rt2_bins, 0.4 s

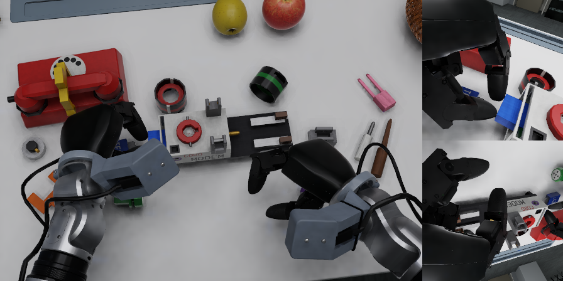R 214 -56 78, -17 57 -80, 83 52 19, 26, tips 4 67 127, 3 100 122, -41 42 60. L 321 113 43, 7 -46 -89, -99 10 -13, 8, tips 8 -76 116, 4 -98 122, -40 -49 61. Camera 54 30 776, 34 -3 -94, -8 -100 0

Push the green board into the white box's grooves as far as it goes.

0 128 128 128 128 128 128 169 128 128 128 128 128 128 128 128 128 128 126 128 127 128 125 241 128 128 128 128 128 128 128 128 128
